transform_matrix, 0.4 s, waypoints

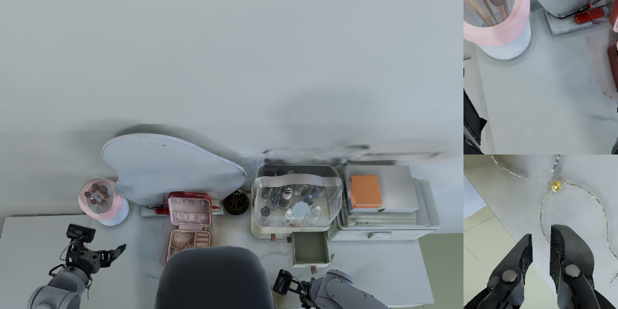R 198 -264 40, 9 17 -98, 90 -45 0, 15. L 353 347 202, 78 -21 -59, -25 -97 1, 121. Camera 76 -31 1299, 45 -1 -89, -3 -100 0
right matrix: 0.437 0.895 0.088 0.198 0.879 -0.446 0.169 -0.264 0.191 0.004 -0.982 0.040; gripper: 0.015
left matrix: 0.572 -0.248 0.782 0.353 -0.135 -0.969 -0.208 0.347 0.809 0.014 -0.587 0.202; gripper: 0.121

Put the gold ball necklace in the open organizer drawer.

right matrix: 0.438 0.895 0.087 0.201 0.879 -0.446 0.170 -0.260 0.191 0.002 -0.982 0.032; gripper: 0.014
